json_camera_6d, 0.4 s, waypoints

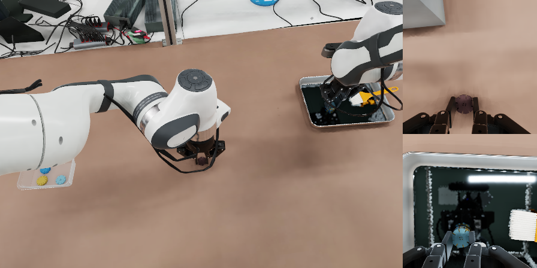R 428 -102 948, 1 52 85, 99 -11 5, 28. L 1 76 876, 4 52 86, 100 -5 -2, 27. Camera 799, -4 -52 -85
{"right": {"position": [0.428, -0.102, 0.948], "rotation": [-0.123, -0.844, 0.522, 0.992, -0.112, 0.053], "gripper": 0.028}, "left": {"position": [0.001, 0.076, 0.876], "rotation": [-0.030, -0.855, 0.518, 0.999, -0.047, -0.020], "gripper": 0.027}}

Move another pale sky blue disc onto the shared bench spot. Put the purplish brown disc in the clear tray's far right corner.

{"right": {"position": [0.423, -0.112, 0.928], "rotation": [-0.122, -0.844, 0.522, 0.992, -0.111, 0.052], "gripper": 0.028}, "left": {"position": [-0.002, 0.064, 0.856], "rotation": [-0.030, -0.855, 0.518, 0.999, -0.047, -0.020], "gripper": 0.009}}
